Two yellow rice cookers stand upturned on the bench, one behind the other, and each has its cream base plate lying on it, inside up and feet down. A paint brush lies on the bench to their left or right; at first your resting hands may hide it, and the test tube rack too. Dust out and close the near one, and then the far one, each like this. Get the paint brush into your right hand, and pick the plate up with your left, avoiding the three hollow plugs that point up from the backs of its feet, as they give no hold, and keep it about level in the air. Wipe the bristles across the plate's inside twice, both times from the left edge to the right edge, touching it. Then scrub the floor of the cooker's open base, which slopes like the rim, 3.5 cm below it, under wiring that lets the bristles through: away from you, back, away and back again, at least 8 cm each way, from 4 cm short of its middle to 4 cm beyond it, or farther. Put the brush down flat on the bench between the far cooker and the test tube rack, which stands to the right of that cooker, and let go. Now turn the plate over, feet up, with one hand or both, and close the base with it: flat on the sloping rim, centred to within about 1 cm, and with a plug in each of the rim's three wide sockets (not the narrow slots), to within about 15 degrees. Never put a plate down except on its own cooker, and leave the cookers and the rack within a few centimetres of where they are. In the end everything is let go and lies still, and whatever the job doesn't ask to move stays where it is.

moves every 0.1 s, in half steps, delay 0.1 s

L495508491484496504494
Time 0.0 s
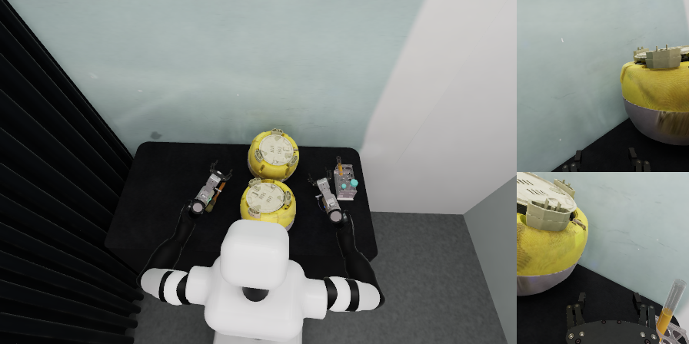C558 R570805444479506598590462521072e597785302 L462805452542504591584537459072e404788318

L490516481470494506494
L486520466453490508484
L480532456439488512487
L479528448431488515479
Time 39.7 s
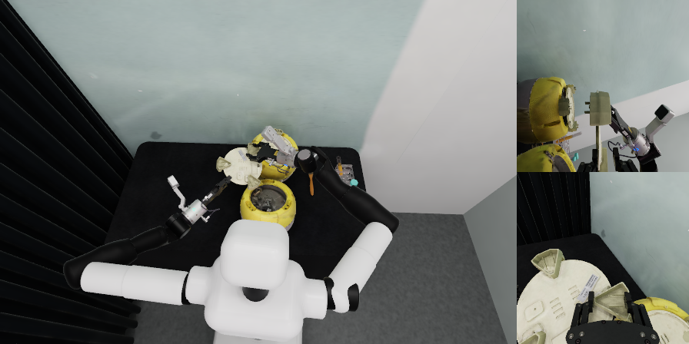C558 R492751434422539549548488587046e601737346 L474757406568492573515404475024e371734309

R515528478487482492490 L421508482510516515500
R539546477480476488490 L417510496512512519500
R551554469476470487490 L430514503510508515500
R560564466472464485490 L460508505505504509500
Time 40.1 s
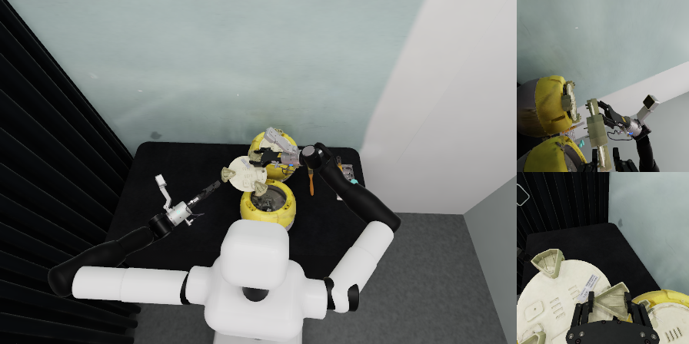C558 R495758428418548531533496594046e600734347 L462758400576492564518408466024e371721302

R562568462470460486490 L477510509501496506500
R551570469470460486490 L491506507
R537570475470462488490 L493504507
R519554488483478492490 L493504507
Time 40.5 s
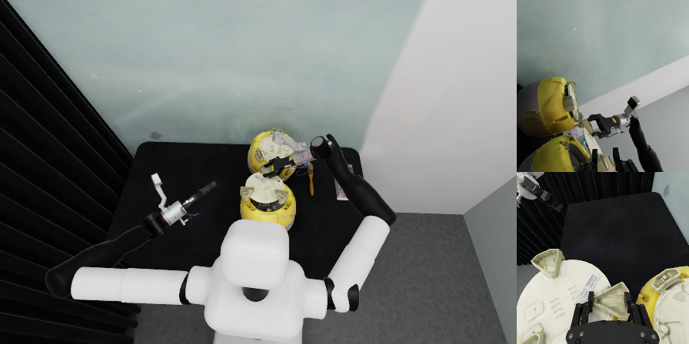C558 R506771421419558499508512599046e597731350 L459758400577493563520409464024e371720301

R508542497494492497490 L493504505e499510494
R501520494 L493504505e499510494
R497510494 L493500507
R498500496 L493500507
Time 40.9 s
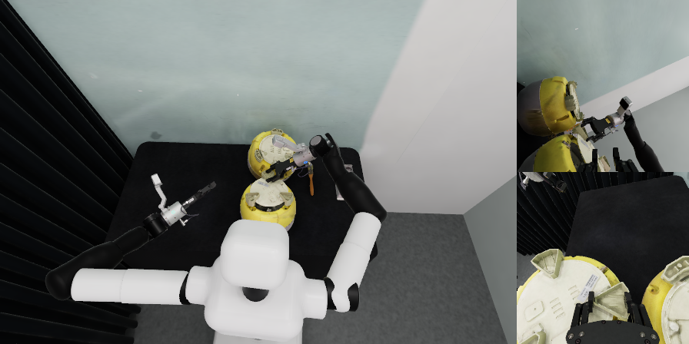C558 R509779419421560486498520598046e590732354 L459759400577493563521409465024e371721300

R498500496 L493504507
R498500496 L493504507
R498500496 L493502507
L493502507
L493502507
L493502507
L493502507
L493502507
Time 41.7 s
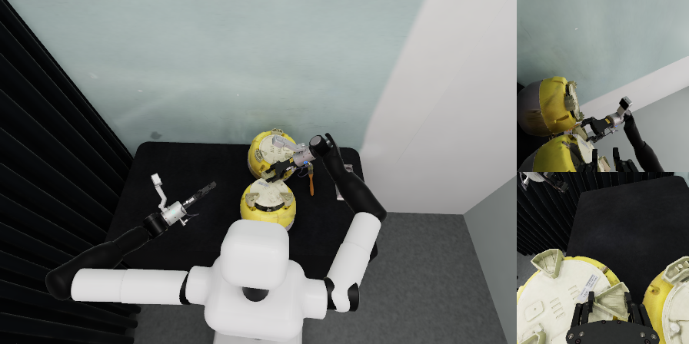C558 R508779419421560486498520598046e590732354 L459759400577493563521409465024e371721300

L495502505
L496502502
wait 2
R499506496
R497514492
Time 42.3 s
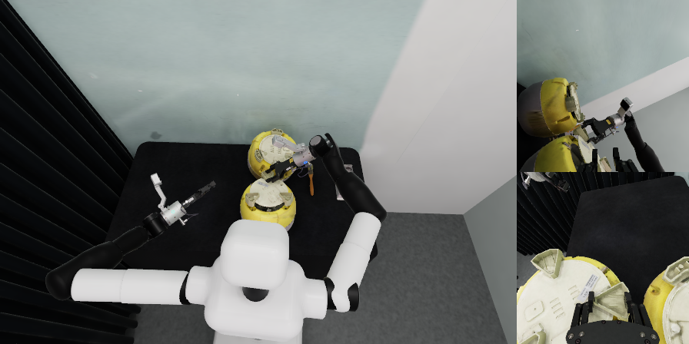C558 R508779418421560486498520598046e590732354 L459759401577494564521409465024e371721300

R499522492
R501524492
R501522494
R501520496e500494500
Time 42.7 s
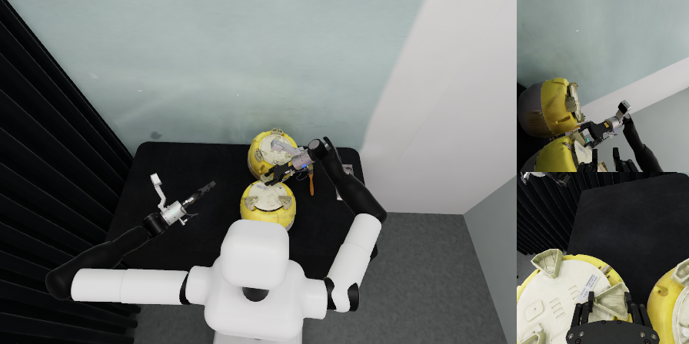C558 R507783416421560485497520598046e591733354 L459759401577494564522409465024e371721300

R504516498e498490502
R508512501
R504502503
R502500504
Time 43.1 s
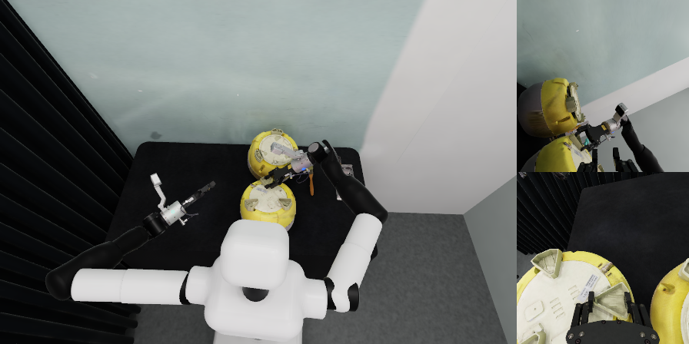C558 R507786415421560485497521598046e591733353 L459759401577494564522409465024e371721300

R502500504500500500519
R502500504500500500519
R502500504500500500517
R502500504500500500505e498488502
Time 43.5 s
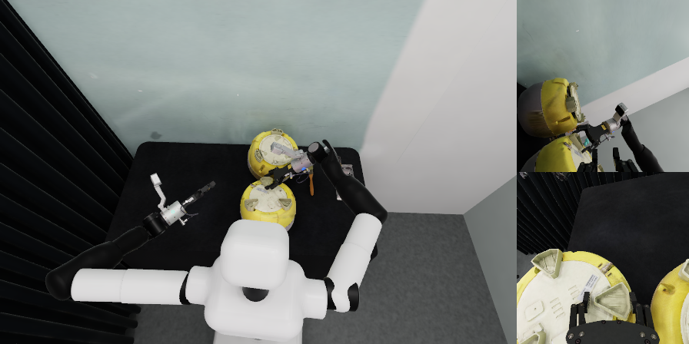C558 R507786415421560485497521598061e591733354 L459759401577494564522409465024e371721300

R502500504e500488502
R507500505
R505498505
R503500506
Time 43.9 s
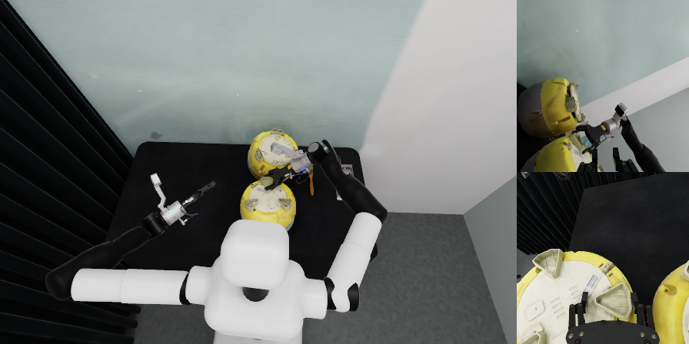C558 R507786415421559484496522598064e590732354 L459759401577494564522409465024e371722300

R505500505
R505500505
R505500505
R503498506
R505498505
R505500505
R505500505
R512482513502502500506 L518506514496502501500
R521466520502502500506 L536512526492502503500
R534440526504506499496 L564514540489500505500
R542424527504512499500 L579518550483498508500
R570466527503548490485 L598514554479496509500
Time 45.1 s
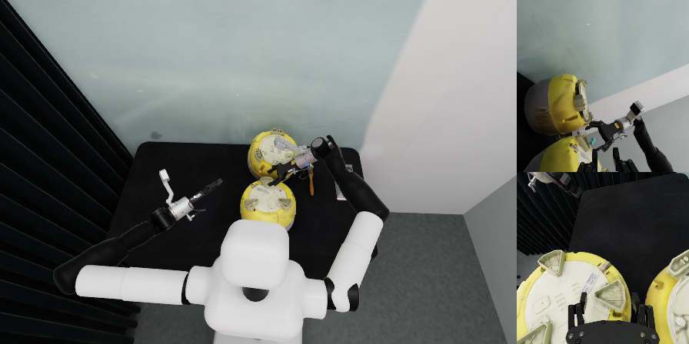C558 R511779418421560486499521598066e593729352 L466764407576503565526407474024e371729307

R594518526501582480489 L604514557475494511500
R620558511491584475486 L612510556473492511500
R618570507485574478491 L612508558473490513500
R617584513483572476490 L614508558472488516500
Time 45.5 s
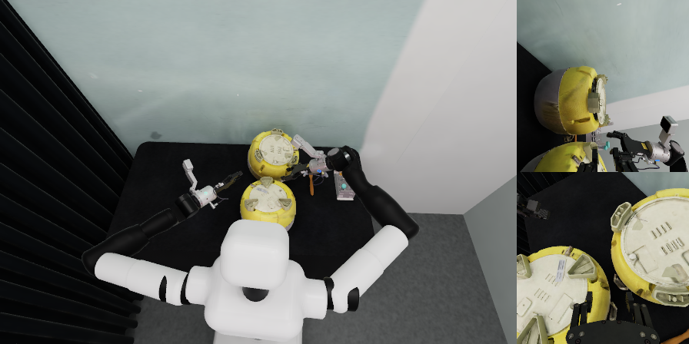C558 R531783424433571524551520583049e610728338 L486771419569526567538408496024e379747324

R615588516481572476494 L610512561470486516500e625590625
R605596519481570476500 L596516556477488513500e623576597
R601604521483572476500 L577522555483490506500
R583606518485568476500 L550524542490496503500
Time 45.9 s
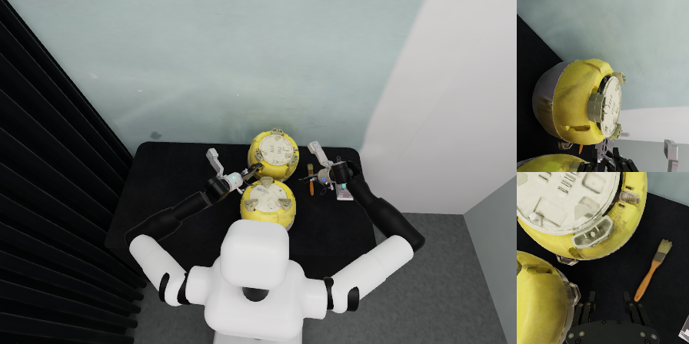C558 R552799428461583541586517548041e615733331 L503775430559545567547413516024e397762344

R571606519487564475500 L532514532e552532516
R546588516491550479500 L514508516e534538498
R530572512494538483500 L506504501
R513540506497518490500 L500500500
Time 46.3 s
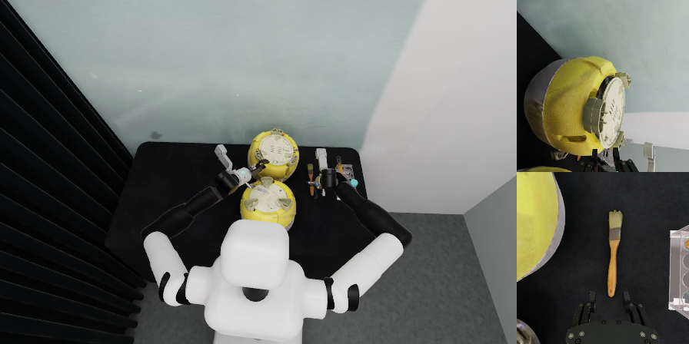C558 R566820433497590543600503501041e609741337 L510779436557548566549415520024e409768350

R506514501499504496500
R508500501
R506500501
R506500501
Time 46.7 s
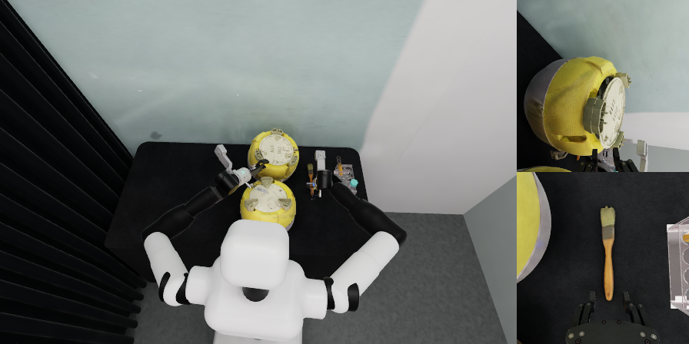C558 R567824433501591542600500497041e607743339 L510779437557548566548415520024e409768349

R506500501
R504500501
R504500501
R506500501
R506500501
R506500501
R504500501
R504500501
R504500499
R506518503 L502508504
R507534507 L505514509
R505554507 L512522515
R503562510 L516526518e532528498
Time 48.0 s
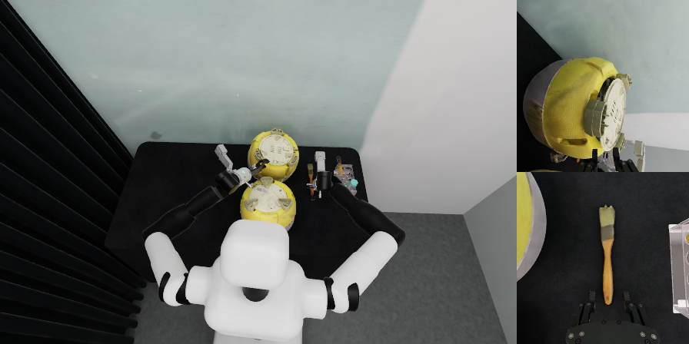C558 R567828434501590543600500497041e606745339 L511780438557548566548415520024e410769349

R505554507 L519520520e538530499
R507538505 L520512518
R504518503498502500493 L518504518
R504510499498502500493 L516504516
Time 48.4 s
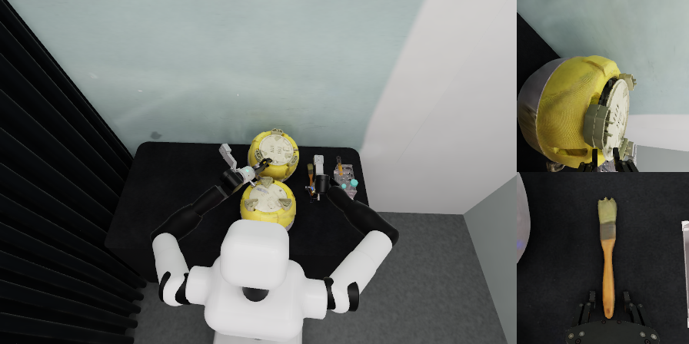C558 R568836436501590543600500497040e603748341 L514783442558548566548415520024e416773350

R503510496498500500461 L509506509
R499512494498500500465 L504506503e516514496
R499510494498500498478 L500504502500500500476e513516492
R501508494498500498483 L500502500499500496476
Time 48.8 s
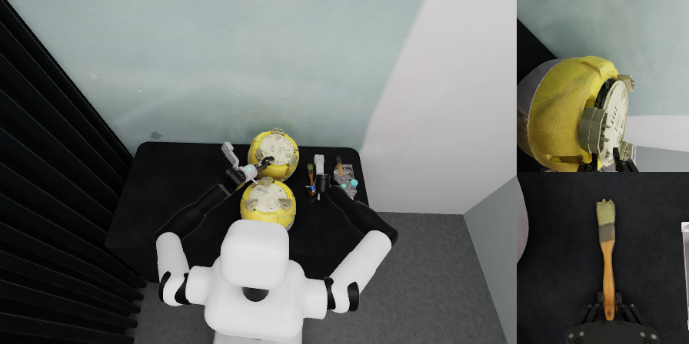C558 R568836436502590543600500496018e602748341 L516784444557548566548415520019e419774350

R501496494498500500483 L500496500509502489487
R501486494498500500483 L500494498516504484490
R502466498 L498500496521506477491
R502446504 L498498496526508470493
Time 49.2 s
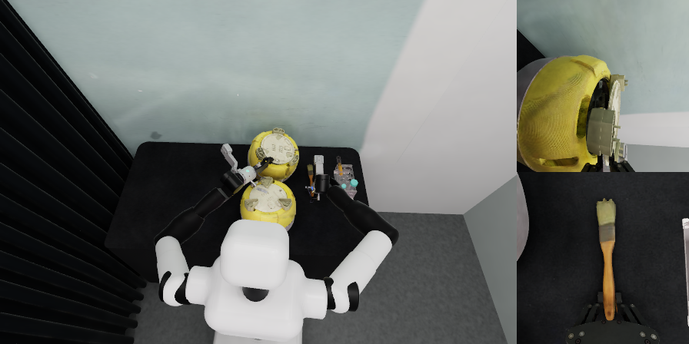C558 R568836435501591541600500496018e603747341 L517781444564535569540409510008e417777347

R503446508 L498498496523508473494
R503458506e509496493 L498496498517506476500
R502478504e505502493 L501468496507502477500
R502492502 L505446493497500480500
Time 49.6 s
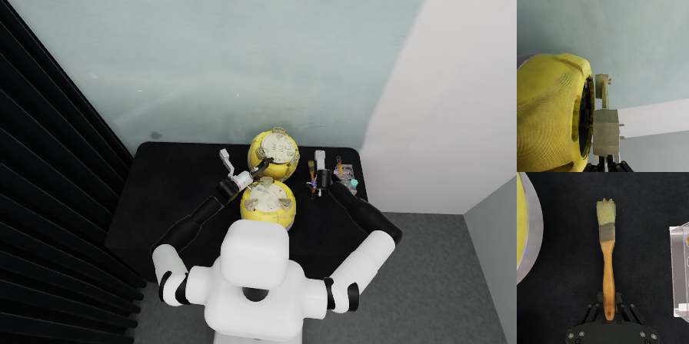C558 R568827436502591542600500496018e605745341 L518779443572512569521402494004e415781341

L509450495498500488497
L506476497e510506499
L500492500e508506497
L500494498
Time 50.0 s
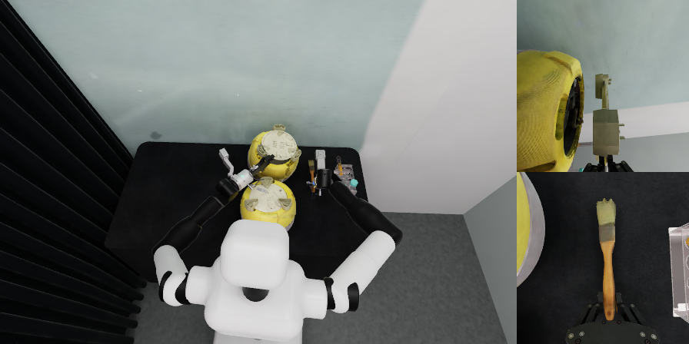C558 R568827436501591542600500496018e605745340 L518773443572508569515401495004e416783340

L502496498
L502496498
L502496500
L502496500
L502494500
L500496500
hold
L500496500
L500496500
R497474504511494493490 L483494496499506496497
R493448507522488485490 L465492494499510496497
R477412509535478477490 L433494494499514494497
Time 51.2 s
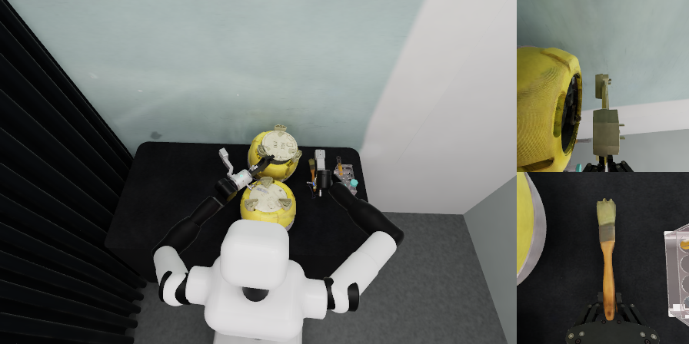C558 R568824436504588547600496499018e606744339 L517772441575506566513401495004e414782339

R469390510542470468490 L418492490499520492497
R448376507543458460490 L400494492497524492497e454488474
R438372504543452454490 L394492491497526490497e465490478
R426374501542448446490 L390490492497524490497
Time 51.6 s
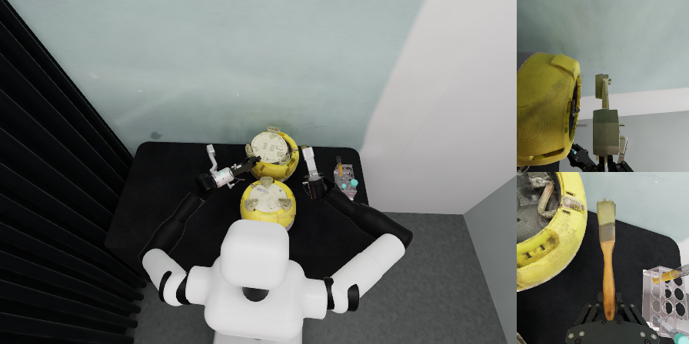C558 R561801438510568572593468517018e611739336 L502770438586502552506400495004e405779336

R423378498539448443490e501474504 L390492492497524492497
R413384495537448439490e494470513 L392488493497524492497
R406386494534448437490 L395486495497522494497e482468516
R400390491534450431490 L401486496498518496497e482464518
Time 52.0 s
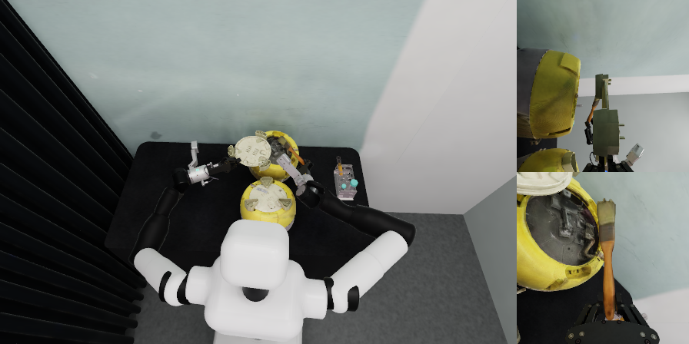C558 R546777439503542591560426532018e611732337 L482769434594498533499400497004e398773335

R402390490537452429490 L407484498497514494497
R396396489539454427490 L425488499498512496497
R398398489541458422490 L437502500499508504497
R394400487542460420490 L464504499499504504497e476416521
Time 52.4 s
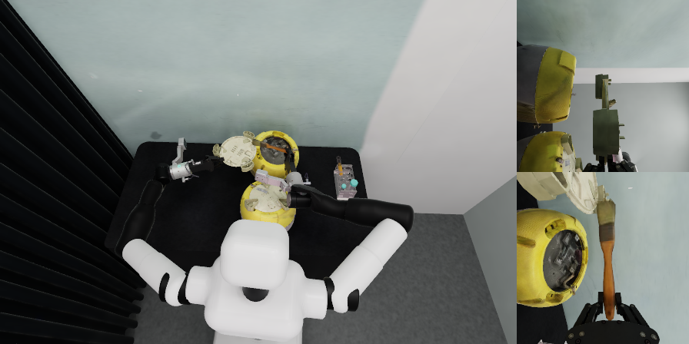C558 R526755437486518597504402519018e604715343 L467765433597493523493400499004e391759340

R394400489544462420490 L476504503e489456509
R392404488550464417490 L492502503
R392404490554464417490
R394410489556468416490
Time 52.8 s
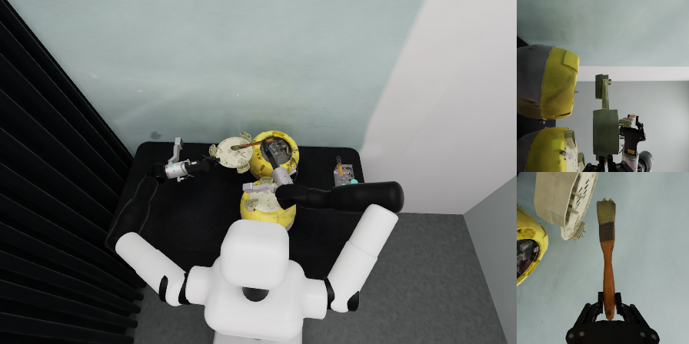C558 R503736433464501593449416481018e585689344 L463766433597495522495400500004e389750342

R394412491560470416490e380406459
R394426489562468418490e388432458
R402438494562468420490 Le499484506
R427484499543476438490 Le499482506
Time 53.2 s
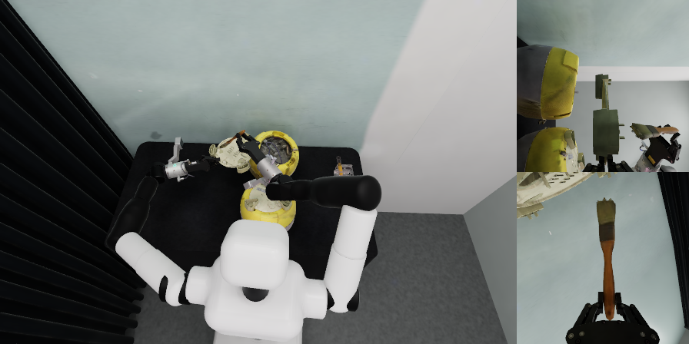C558 R482723430442492581426464444018e564672338 L463766433597495522495400500004e389750342

R452520506525486459490
R469540508508494481490
R477538507e500530534
R486522504e507522523
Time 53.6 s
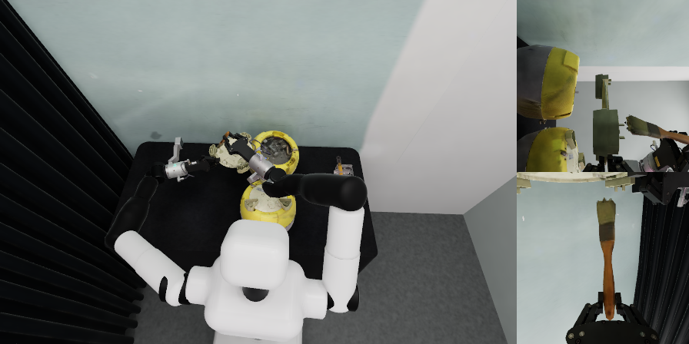C558 R469725430430497571429503430018e555672338 L463766433597495522495400500004e389748343

R497506504
R503496506
R502498504
R502498504
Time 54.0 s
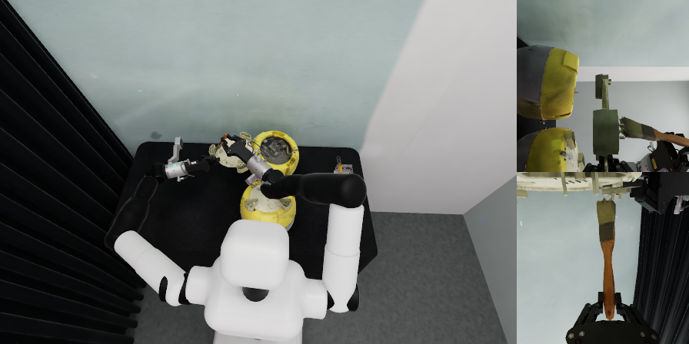C558 R468727430430497571429502430018e555674341 L463766433597495522495400500004e389748343

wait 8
R499520496
R499540490500502498490
R498544482
R497532476e522518517
R510516483e546516516
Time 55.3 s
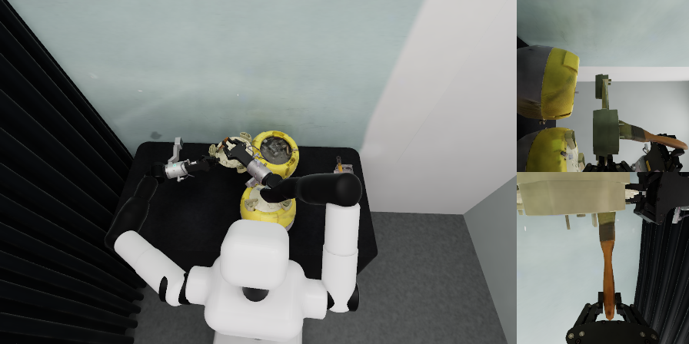C558 R469731429431497572428503431018e554675342 L463766433597495522495400500004e389748343

R525514489
R545512490
R561510490
R580506492e590510491
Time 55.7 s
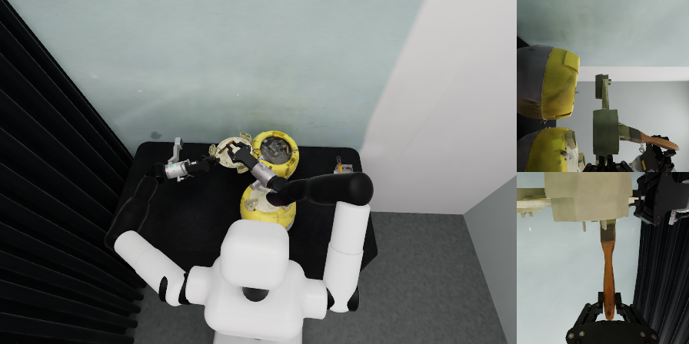C558 R475733427430497572428503430018e564677343 L463766433597495522495400500004e389748343

R586504491e611520486
R592504496
R586504493
R580504492e603538469
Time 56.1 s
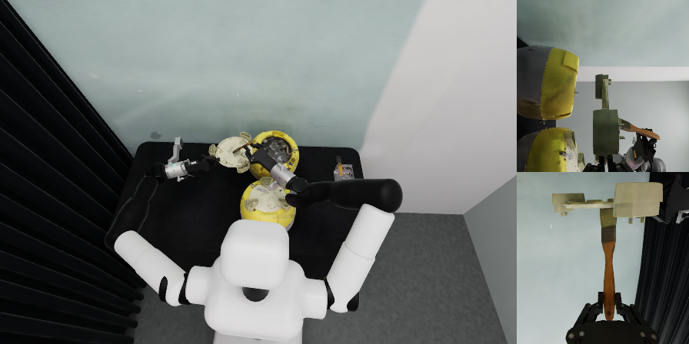C558 R491732425430497572428504430018e582680339 L463766433597495522495400500004e389748343

R574504493e594542466
R552504493
R533504494
R513504492e537530487
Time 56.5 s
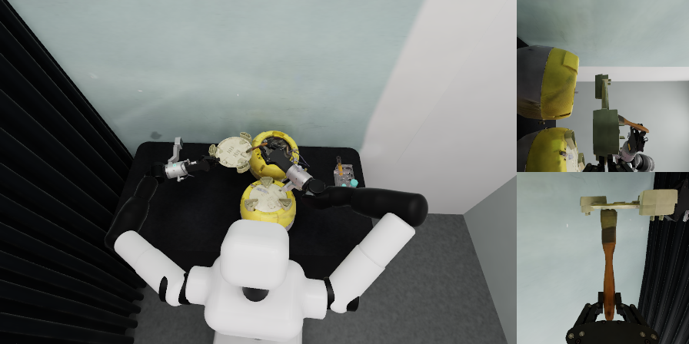C558 R504733425431497572428503431018e598687334 L463766433597495522495400500004e389748343

R505502495e535534493
R489472511
R473442524
R436442522e485508524
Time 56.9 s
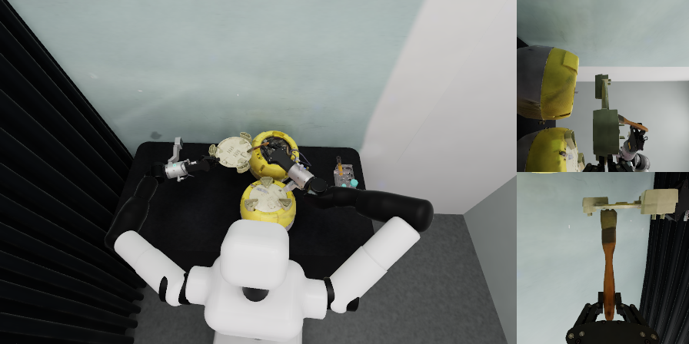C558 R505731426431499573427502431018e602690333 L463766433597495522495400500004e389748343

R407462514e468518546
R381492503
R371502502
R385512496491496491490
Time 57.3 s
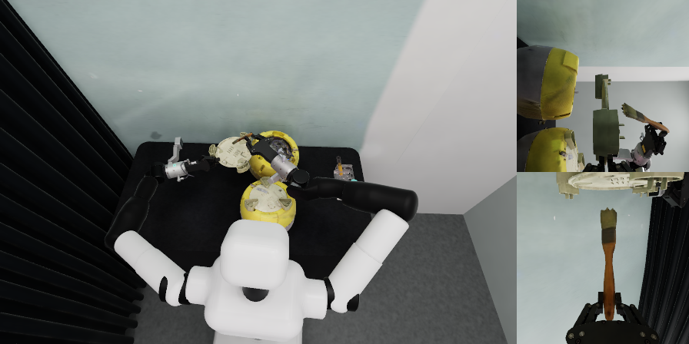C558 R487725430432498573427503432018e594691341 L463766433597495522495400500004e389748343

R405516498484498484490
R435504498486498484490e457488513
R449498496488498487490e469492508
R476496499493500495490
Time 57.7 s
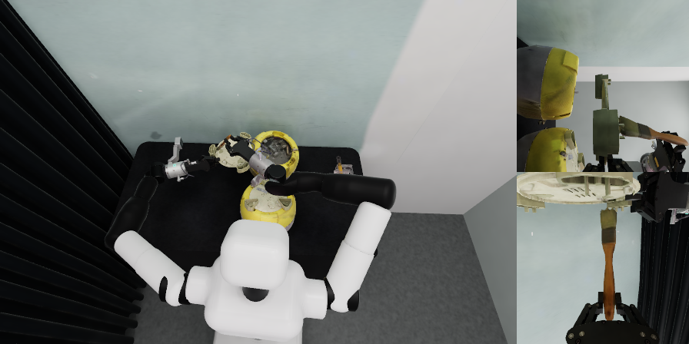C558 R471728430432513572428502431018e581689347 L463766433597495522495400500004e389748343

R487496496
R498496498
R498496498
R498496498
hold
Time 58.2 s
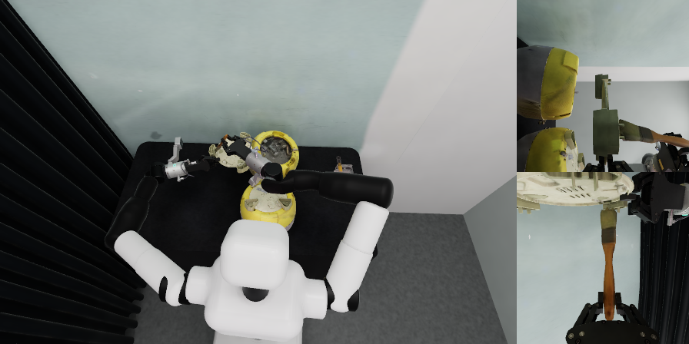C558 R469728430432515571428502431018e580688347 L463766433597495522495400500004e389748343

hold
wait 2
R499520496502502498490
R501538492505504495490
R500544482
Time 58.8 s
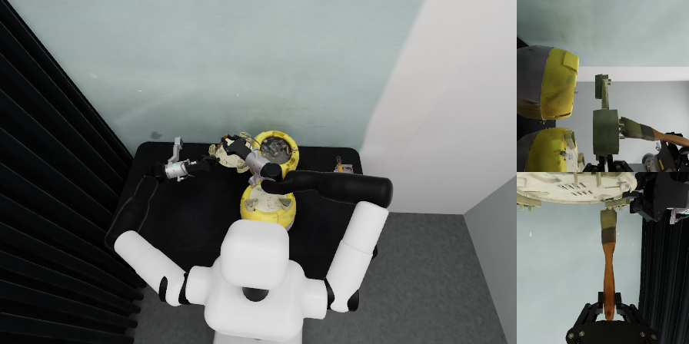C558 R469729430433514573427504432018e579688347 L463766433597495522495400500004e389748343

R499536478
R512520484
R525518489
R550514494 L500496500
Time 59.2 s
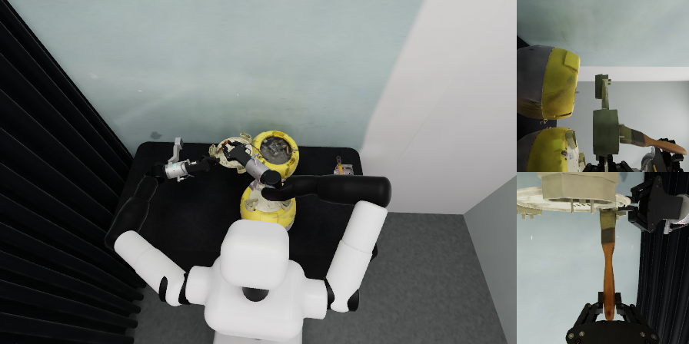C558 R470733426433513573427506432018e580689347 L463767433597495522495400500004e389748342

R566512494 L500496500
R582510496
R588508493
R590508495e579524458
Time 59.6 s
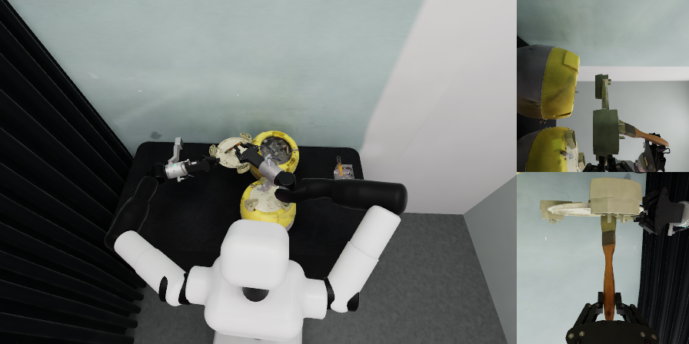C558 R483733425433514573427506432018e590689342 L463766433597495522495400500004e389748342

R590506493e581534453
R582506494
R574508493
R554508495
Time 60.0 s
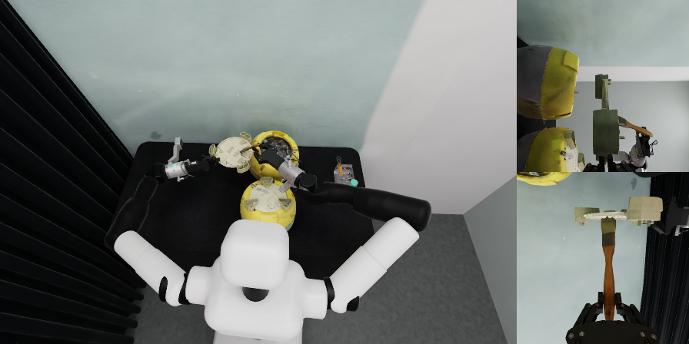C558 R499733424433514573427506432018e604694333 L463766433597495522495400500004e388748342

R538506497e535530477
R518506496e525530489
R508506497
R507470507
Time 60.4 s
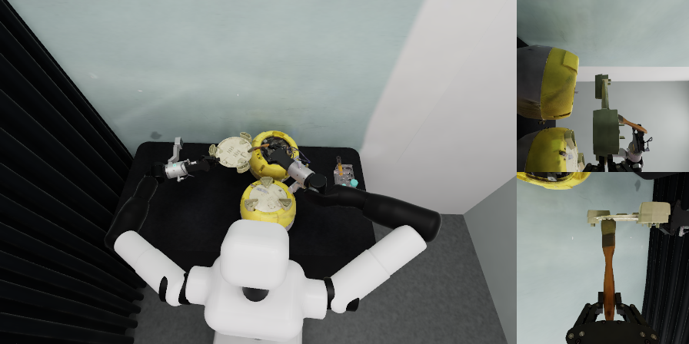C558 R506733424433514573427506432018e610698328 L463766433597495522495400500004e388748342

R517434520
R548426532504488503490
R573448535506474503490
R604500543504470503490
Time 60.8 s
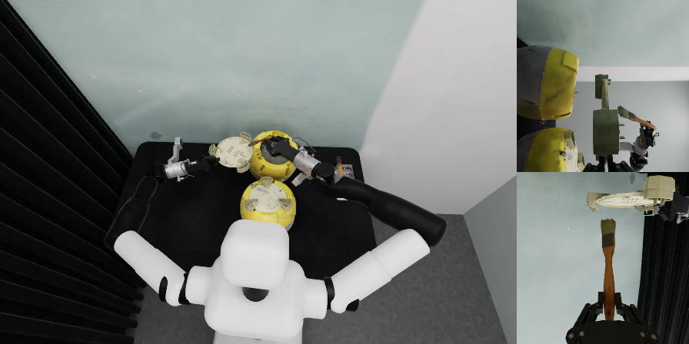C558 R510723426427513567433506426018e612698325 L463766433597495522495400500004e388747342

R612534540504466503490e517556510
R609576537502468504490e506564531
R597592536502472504490
R585610532502472502490
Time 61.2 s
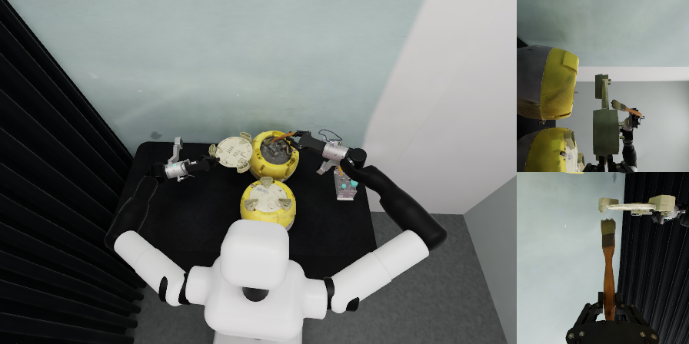C558 R530729432412508546455508411018e614707328 L463766433597495522495400500004e388747342

R578612528502474502490
R556606527500482500490
R535598524498488500490
R510574513498494500490
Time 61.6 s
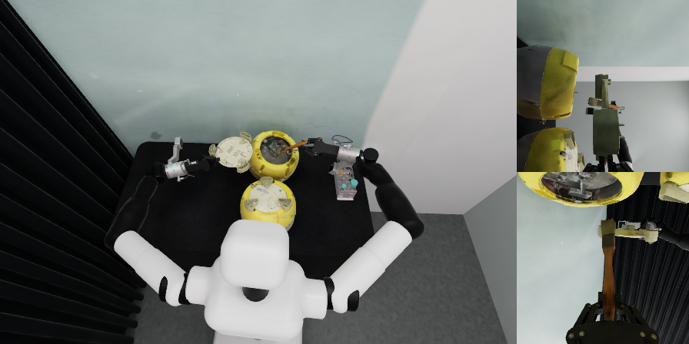C558 R542747436405507531470510405018e609718339 L463766433597495522495400500004e388747342

R499560510
R497530504
R498512500
hold
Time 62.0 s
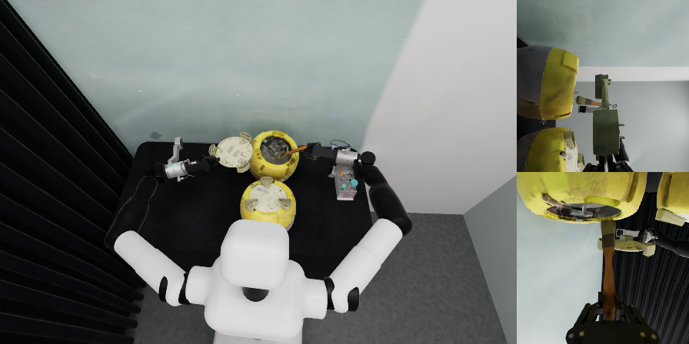C558 R543758438404507529472509404018e604725344 L463766433597495522495400500004e388747342

hold
R498522498
R496542499
R494558499498500498490
R494558501
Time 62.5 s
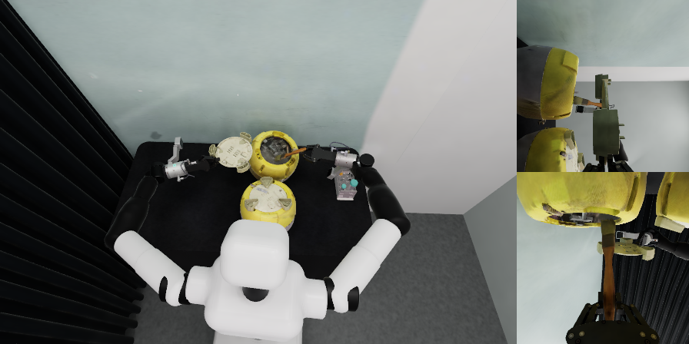C558 R543762438404507529472509404018e604727345 L463766433597495522495400500004e388747342

R494544503
R496532502
R499514506500502498490
R499508510498506498490
